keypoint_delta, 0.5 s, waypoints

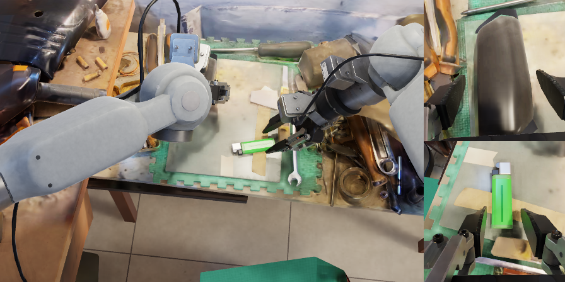R 102 1018 411, -57 82 -9, -15 0 99, 38. L -26 1009 509, 7 88 46, 99 -1 -13, 72. Camera 1044, 0 93 37, 100 0 0

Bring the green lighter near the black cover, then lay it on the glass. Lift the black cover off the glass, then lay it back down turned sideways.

R496506498499501508502501489 L501505504489500500507498499
